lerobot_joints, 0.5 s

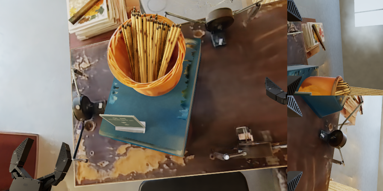R joints 4 -15 -22 -138 10 74 49, 482 -348 185, 78 22 -58, 26 -97 -1, 108. L joints 31 12 53 -156 35 49 -32, 378 343 316, 94 -24 -24, -25 -97 -2, 108. Camera 298 -46 870, 25 17 -95, -13 -97 -21
{"right_j1.pos": 4.0, "right_j2.pos": -14.5, "right_j3.pos": -21.9, "right_j4.pos": -138.3, "right_j5.pos": 10.4, "right_j6.pos": 74.1, "right_j7.pos": 48.8, "right_grip.pos": 100, "left_j1.pos": 30.9, "left_j2.pos": 11.7, "left_j3.pos": 52.6, "left_j4.pos": -155.7, "left_j5.pos": 35.2, "left_j6.pos": 49.4, "left_j7.pos": -32.1, "left_grip.pos": 100}

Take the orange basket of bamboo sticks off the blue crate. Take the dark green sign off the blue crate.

{"right_j1.pos": 3.1, "right_j2.pos": -16.1, "right_j3.pos": -20.3, "right_j4.pos": -138.5, "right_j5.pos": 10.2, "right_j6.pos": 75.1, "right_j7.pos": 49.6, "right_grip.pos": 100, "left_j1.pos": 27.6, "left_j2.pos": 21.3, "left_j3.pos": 50.2, "left_j4.pos": -153.2, "left_j5.pos": 40.0, "left_j6.pos": 51.3, "left_j7.pos": -34.1, "left_grip.pos": 100}
